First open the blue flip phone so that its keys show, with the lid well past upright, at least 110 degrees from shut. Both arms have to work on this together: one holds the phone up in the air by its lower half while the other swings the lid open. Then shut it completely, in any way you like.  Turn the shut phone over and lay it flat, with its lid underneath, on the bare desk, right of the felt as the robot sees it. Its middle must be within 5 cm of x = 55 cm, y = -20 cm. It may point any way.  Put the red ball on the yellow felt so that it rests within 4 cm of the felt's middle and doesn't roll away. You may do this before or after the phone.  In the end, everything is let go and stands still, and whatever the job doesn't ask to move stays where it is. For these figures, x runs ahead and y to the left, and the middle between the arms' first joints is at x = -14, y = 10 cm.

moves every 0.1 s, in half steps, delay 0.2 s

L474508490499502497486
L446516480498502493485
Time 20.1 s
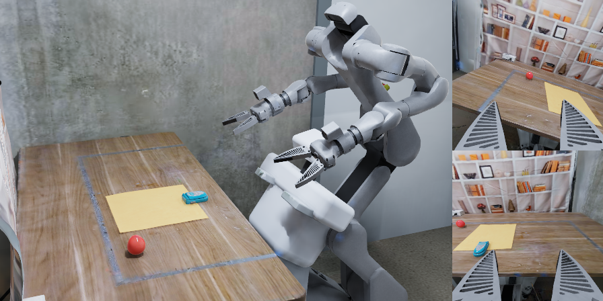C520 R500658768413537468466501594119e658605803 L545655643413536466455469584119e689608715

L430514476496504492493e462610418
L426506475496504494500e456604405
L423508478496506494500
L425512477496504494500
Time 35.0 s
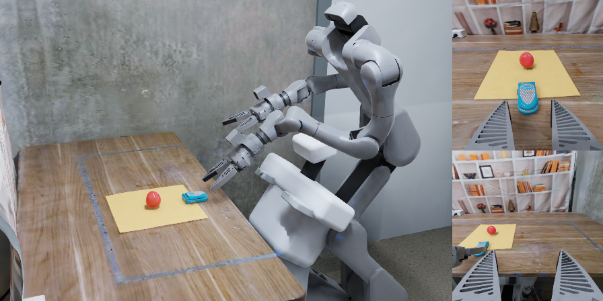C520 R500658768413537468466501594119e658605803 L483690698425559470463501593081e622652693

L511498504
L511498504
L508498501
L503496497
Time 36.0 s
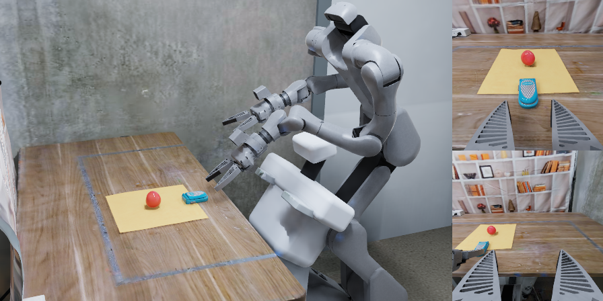C520 R500658768413537468466501594119e658605803 L485690700426559469462500592081e624652696

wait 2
L482514491499498502495
L467526486499498502495
L462528486500500500495
L476514495
L478510501
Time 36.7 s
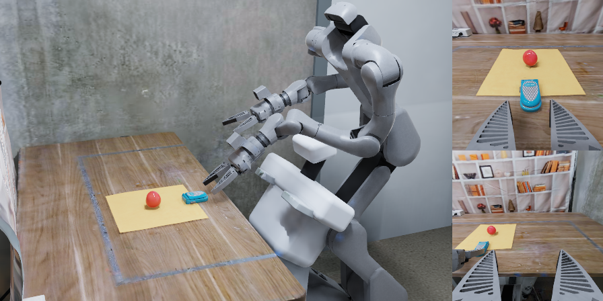C520 R500658768413537468466501594119e658605803 L481694697426559467460501592075e622652695

L478514501
L477514498
L481512499
L485510501
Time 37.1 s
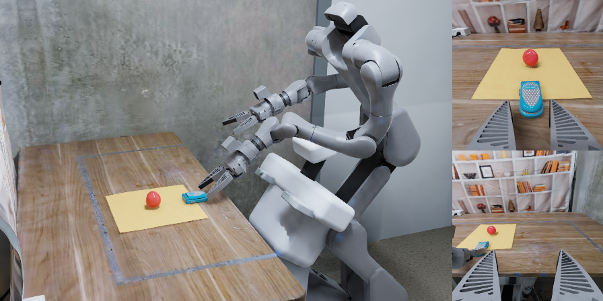C520 R500658768413537468466501594119e658605803 L478696696426559467460501592075e619652694

L487508501
L489508502
L489508502
L489508502
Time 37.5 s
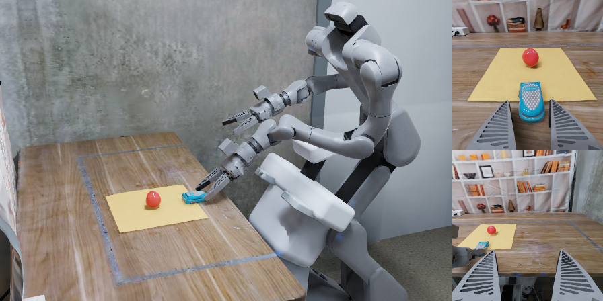C520 R500658768413537468466501594119e658605803 L475698695426558467460501592075e617652693

L490506503
L492504505
L495502507
L498500506
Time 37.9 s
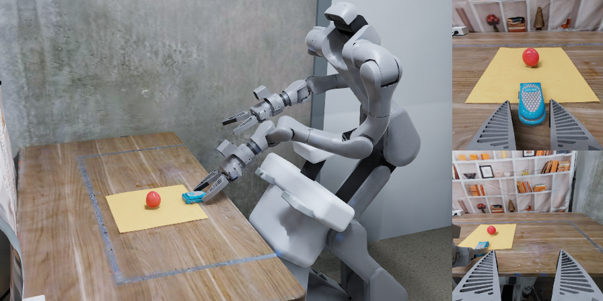C520 R500658768413537468466501594119e658605803 L474699694426558467460501592075e616652693

L498502506
L498502506
hold
hold
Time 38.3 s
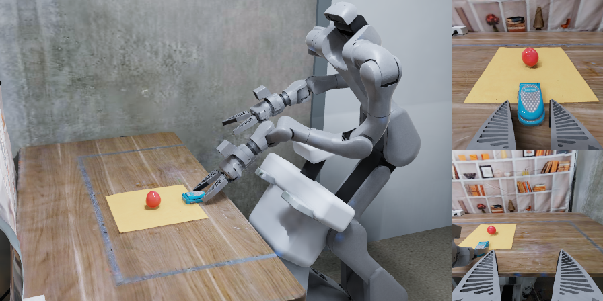C520 R500658768413537468466501594119e658605803 L474699695426559468461501592075e616652693

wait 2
R500500500500500500494 L500502500500500500494
R500500500500500500494 L500502500500500500494
R500500500500500500488 L500500500500500500488
R500500500500500500488 L500498500500500500488
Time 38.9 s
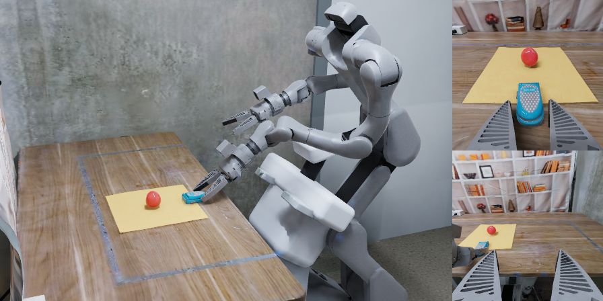C520 R500658768413537468466501594113e658605803 L474699695426559468461500592068e616652693

R500500500500500500488 L500498500500500500488
R500500500500500500488 L500500500500500500488
R500500500500500500488 L500500500500500500488
R500500500500500500493 L500500500500500500488
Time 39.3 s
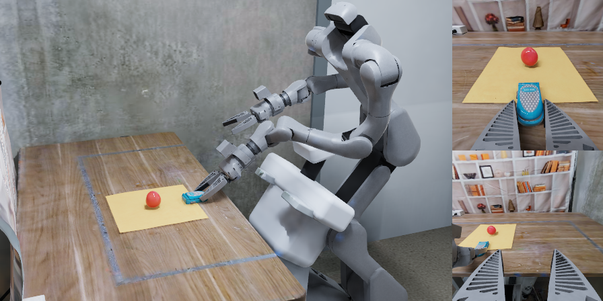C520 R500658768413537468466501594091e658605803 L474699695426559468461500592050e616652693

L500500500500500500494
L500500500500500500494
L500500500500500500494
L500500500500500500504
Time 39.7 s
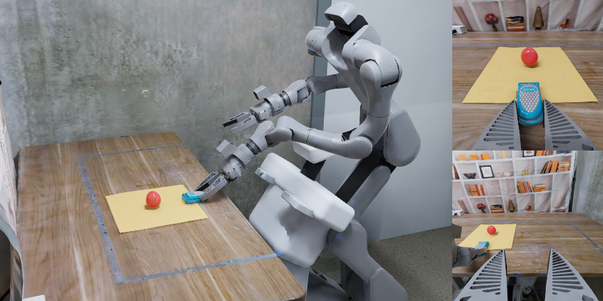C520 R500658768413537468466501594085e657606803 L474699695426559468461500592050e616652693

R495500485491496495500 L500470500501500503500
R490500471483492489500 L500440500503500503500
R486496467480490491500 L503430499506500502500
R483494460476488489500 L508434501516502510500
R481496454471486485500e443582511 L509434499524502515500
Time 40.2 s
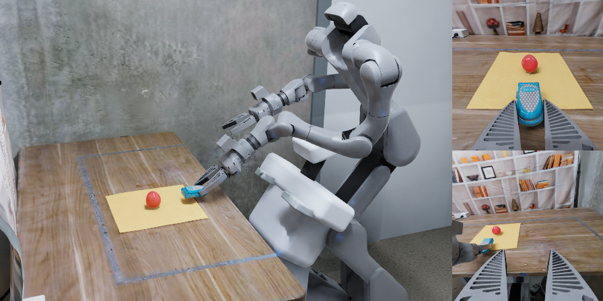C520 R499658764417539461462512592085e653612804 L473689695424558470461497592050e617652693

R476494449469486484500e428590510 L514454497527502519500
R478496445471484485500 L513472499529502519500
R477494447471484485500 L516482497529502519500e562502472
R476494449469484484500 L514480497529502519500e560500471
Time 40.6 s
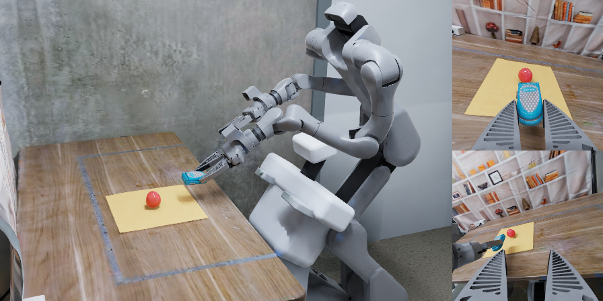C520 R496658754426538445456535583085e642627804 L474679695417553482464475590050e625652692

R476494449469484484500 L514480492527502519500
R476494449469486484500 L514480497527500519500
R476492449469486484500 L515480499529500519500
R476492451471486485500 L513482499529502519500
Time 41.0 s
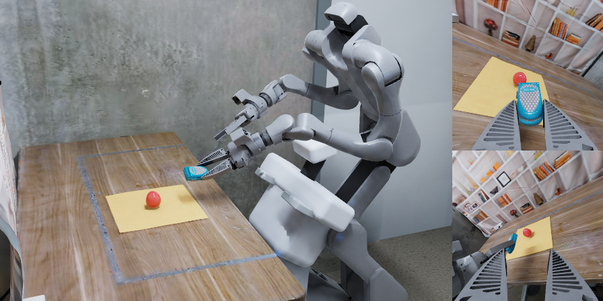C520 R492658742439532428454560566085e623642803 L476674695409542495472449581050e637652689

R476494451471484485500e420532509 L514482497529502519500
R477494451469484484500e425524517 L514482497529502519500
R479498452470484483500 L514486497530502517500
R480496450470484483500 L513486499528502517500
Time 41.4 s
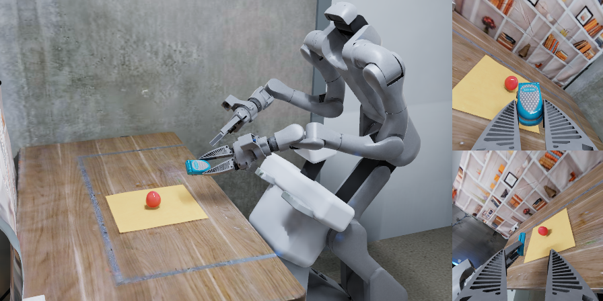C520 R488657732450522416456577546085e607649802 L478668694404528504482429568050e646650689

R479494447469484484500e435512510 L513484499527500519500
R479494447469484484500e439508516 L513484499529500519500
R476498455471486485500 L512486496530502517500e518494496
R477494453469486484500 L512484496530502517500e514496492
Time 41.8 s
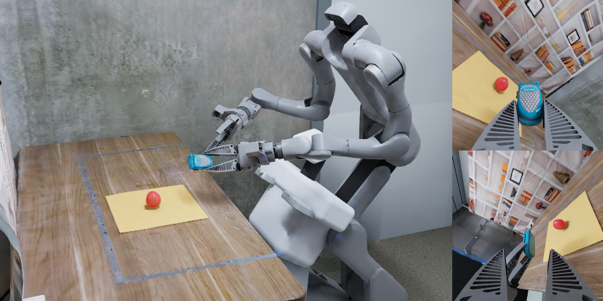C520 R485657722462508408463590523085e594651802 L480663694401513510494415552050e651648689

R475490452469486484500 L512484496529502519500
R477492451470486483500e430500500 L511486498529502519500
R477492451470484483500e429496502 L510486497530500517500
R473498458471486485500 L510484497530500517500
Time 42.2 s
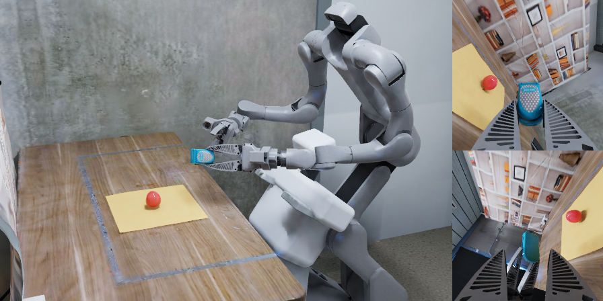C520 R483656712471493404472596501085e583652801 L482659694401498513506407535050e652648690

R471488447482494491500 L510486495526502516500
R473486441 L508490496520502514500e494504487
R482482444 L504490500517502511500
R489486462e486498491 L503494499511500506500
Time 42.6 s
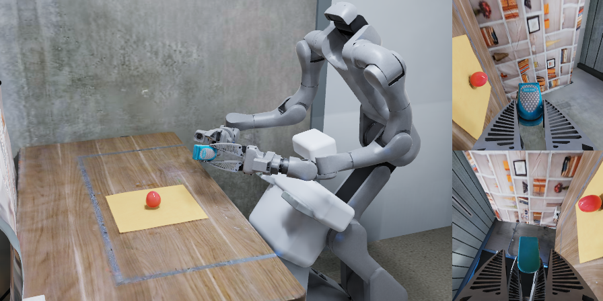C520 R478656703476484404480597489085e573652798 L484656693402484512518403516050e652648690

R490490469e488498498
R488496474
R490492475
R493492478 Le501500485
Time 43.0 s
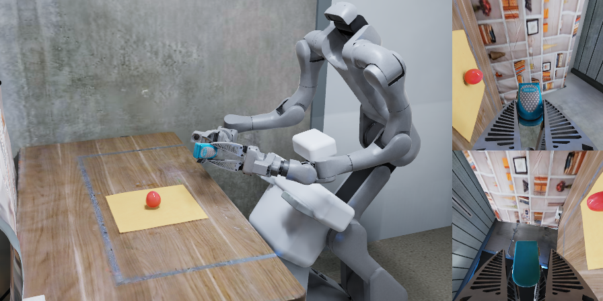C520 R477654695476483404480597488085e571652794 L484655693402481511520403512050e651648689

R494492481 Le501500485
R495494483 L500504500
R497496486
R496496488
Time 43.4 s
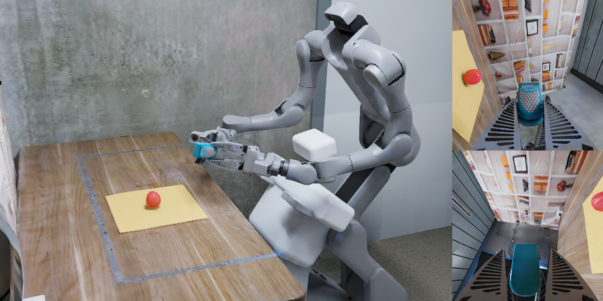C520 R476653692476483404480597488085e570652792 L485654693402481511521403512050e651648688

R496498488
R497498486
R497498490
R500500496
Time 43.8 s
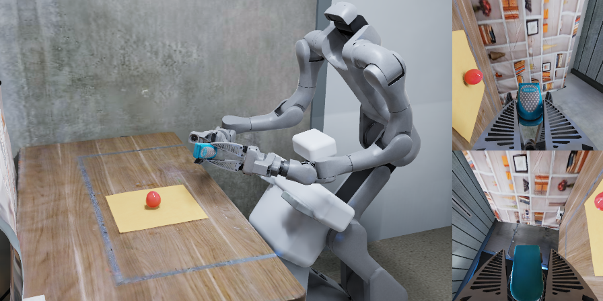C520 R475652690476483405480597488085e570652791 L484655693402481511520403512050e651648688

hold
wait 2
R499500497502500501490
R499500497502500501490
R498498499499498502481
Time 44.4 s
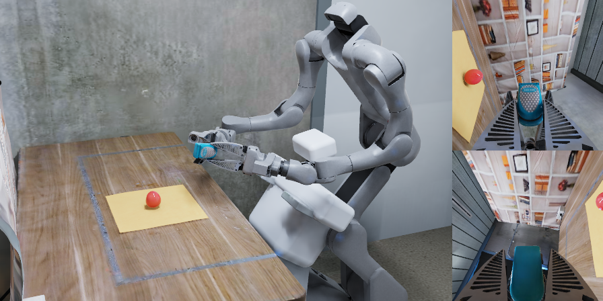C520 R475653690476483404480597488076e569652790 L484655693402481511520403512050e651648688

R498498499499498502481
R497500501500500500481
R500500500500500500481
R500500500500500500481
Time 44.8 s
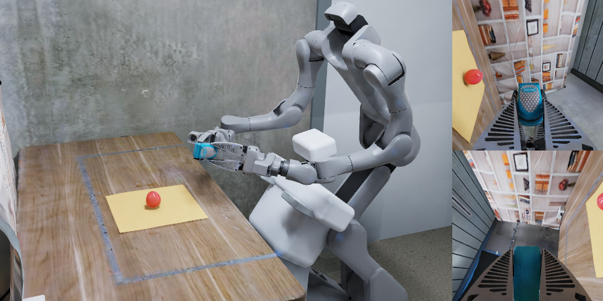C520 R475652689476483404479597488054e568652790 L484655693402481511520403512050e651648688

R499500502500500500481
R500500500500500500490
R500500500500500500490 L500500500500500500520
R500500500500500500490 L500500500500500500520
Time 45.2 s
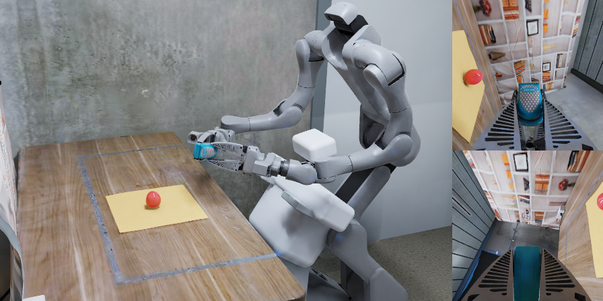C520 R475652689476483404479597488054e568652790 L484655693402481511520403512050e651648688

L500500500500500500514
hold
hold
hold
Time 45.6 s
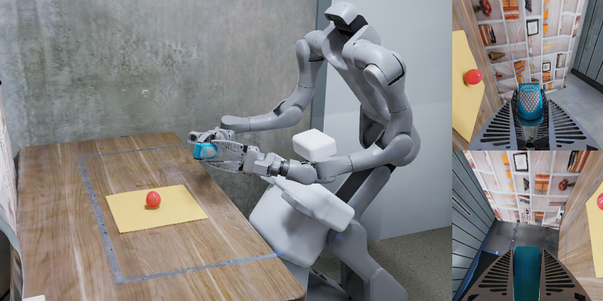C520 R475652689476483404479597488054e568652790 L484655693402481511520403512068e651649686

hold
L501500503496516499500
L503502503492530497500
L502500507489538496500
L500500511491538497500
L502502507491538497500
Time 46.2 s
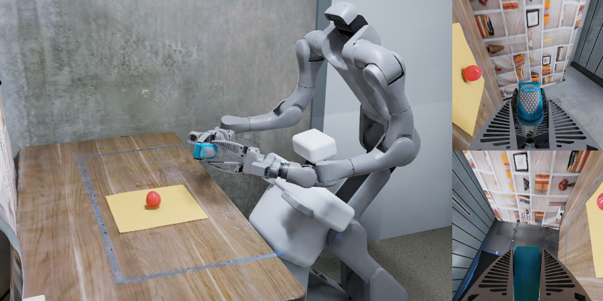C520 R475652689476483404479597488054e568652790 L485655693405483527521403512068e648648675

L502502505489538494500
L502498505489538496500
L501500503489538496500
L500498500491538497500
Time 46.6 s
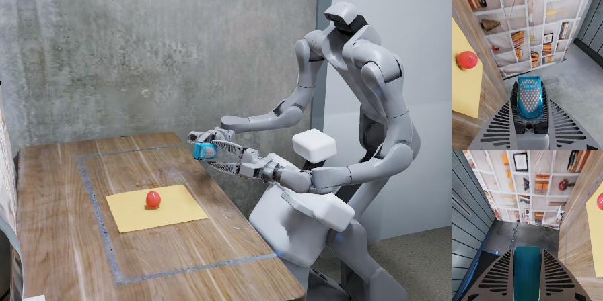C520 R475652689476483404479597488054e568652790 L486656695415488551520403512068e639646656

L500496500491538497500
L501496498491538497500
L500496494491536497500
L497496490492520497500
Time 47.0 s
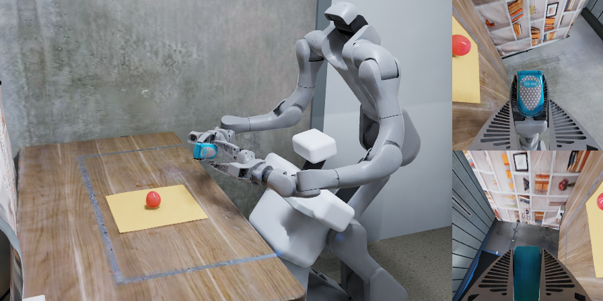C520 R475652689476483404479597488054e568652790 L487656696434494575521403511068e623639640

L495494490496506500500
hold
hold
hold
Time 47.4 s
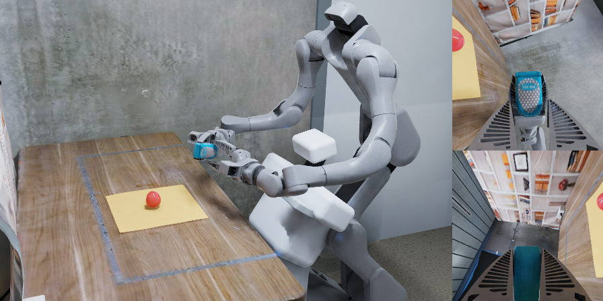C520 R475652689476483404479597488053e568652790 L486655695438496579521403512068e615634634

L500500500500500500495
L499498497500500500495
L499498497500500500495
L501500498500500500495
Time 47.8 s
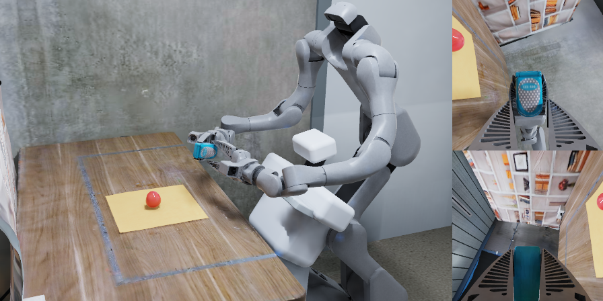C520 R475652689476483404479597488053e568652790 L486655695438496579521403512063e615634634

L500500500500500500495
L500500500500500500495
L500500500500500500495
L500500500500500500495
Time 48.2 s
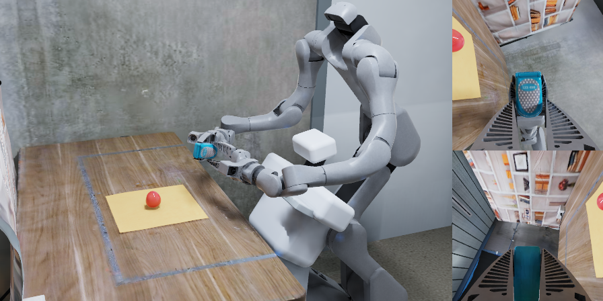C520 R475652689476483404479597488053e568652790 L486655695438496579521403512056e615634634

L502500501500500500495
L502500501500500500495
L500498500500500500495
L500498500500500500495
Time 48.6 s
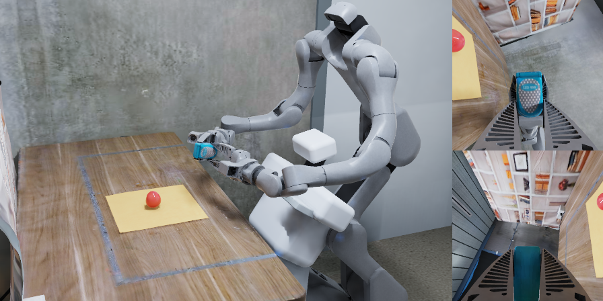C520 R475652689476483404479597488053e568652790 L486655694438497578521403513049e615634634

L507498486500500500495
L516498469500500500508
L515496459
L510496457
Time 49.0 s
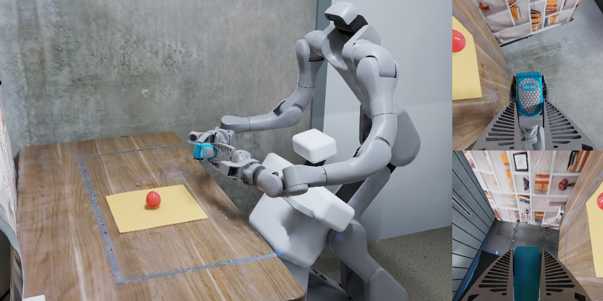C520 R475652689477482404479597487053e568652790 L488655691438497578521403513049e616632632

L503496456e490466469
L497494456e485462467
L488492453
L481490454
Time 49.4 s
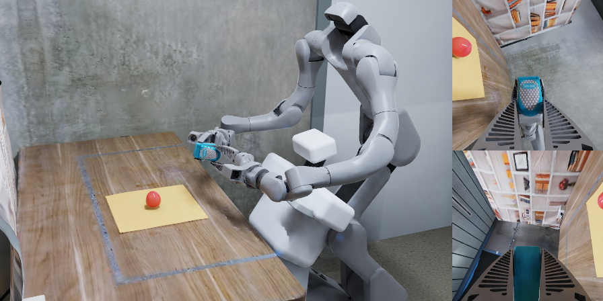C520 R475652689477483404479597487053e568652790 L488654683439496579521403512048e614628628

L475488459
L471486462
L467486469
L463486474
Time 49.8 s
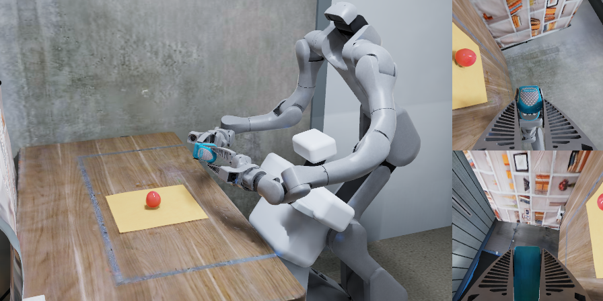C520 R475652689476483404479597488053e568652790 L485653677438497579521403512048e609623625

L474488484e468474488
L476490491e472476490
L473488488
L470488489
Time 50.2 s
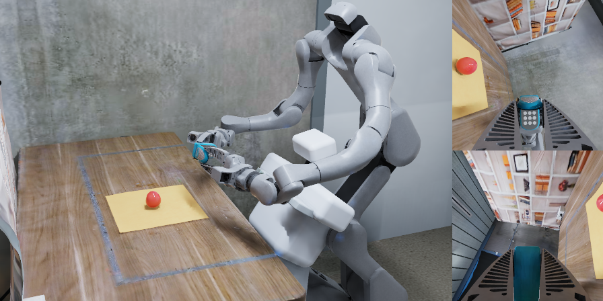C520 R474652690476483404479597488053e568652790 L480652674439497579520403512048e603619623

L481490493
L484492498
L483492500
L483492500
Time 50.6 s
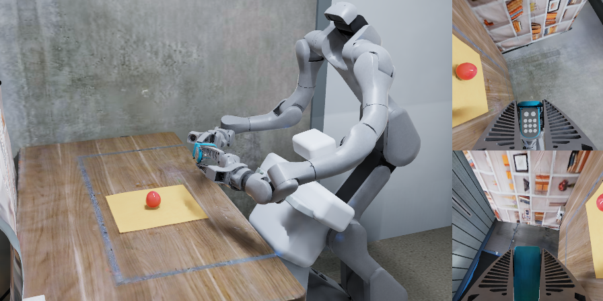C520 R474652690476483404479597488053e568652790 L476651672438497579521403513048e599617623

L485492501
L487494501
L486494503
L488494504e484484496
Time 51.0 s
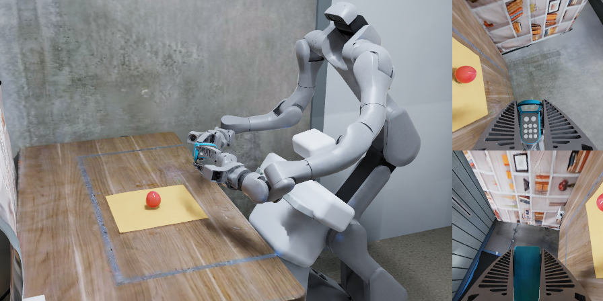C520 R474652690476483404479597488053e568652790 L473650672438497578521403513048e596616623

L493494502e489486496
L497496497
hold
hold
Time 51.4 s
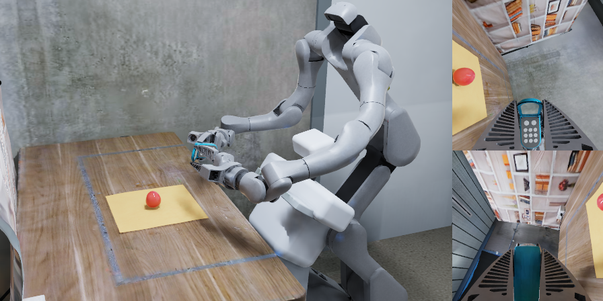C520 R475652689476483404479597487053e568652790 L472650672438497578521403513048e594614623

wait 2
L517502500
L532506499
L543510505
L543512510
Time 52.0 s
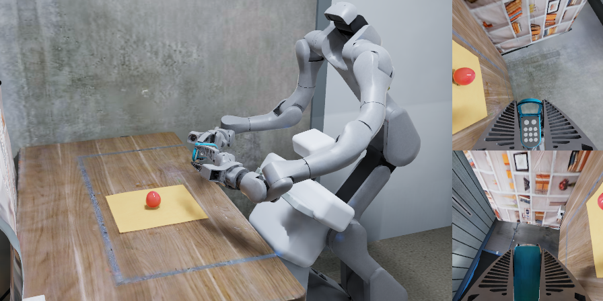C520 R475652689477482404479597487053e568652790 L475650672438497578521403513048e597615622

L542512518
L539512521
L536514528
L532512533
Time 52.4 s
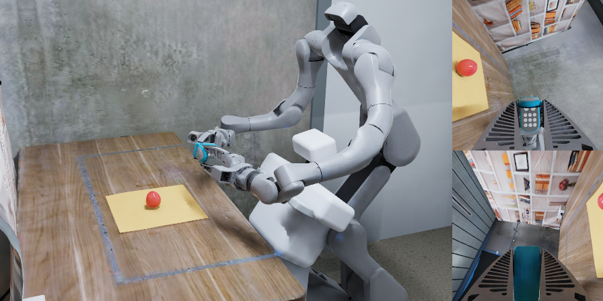C520 R475652689477482404479597487053e568652790 L483652675438497578521403513048e607619622

L527512538
L522512540
L515510542
L509508544
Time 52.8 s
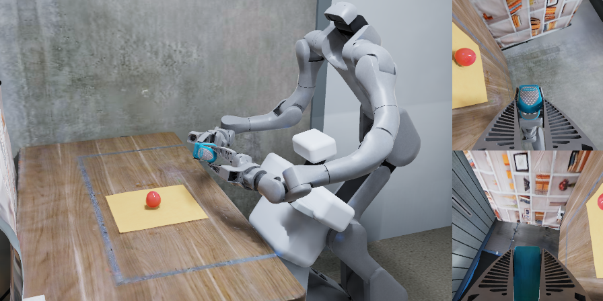C520 R475652689476482404479597487053e568652790 L487654681438497578521403513048e613621623

L505504527
L500502523
L497502525
L495502526
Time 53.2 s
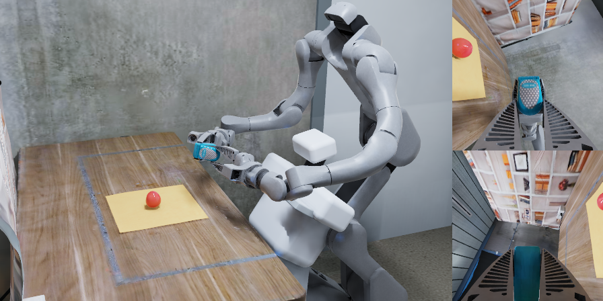C520 R475652689476483404479597488053e568652790 L489655687438497579521403513048e615624624

L496500516
L495500513
L493500512
L491498512
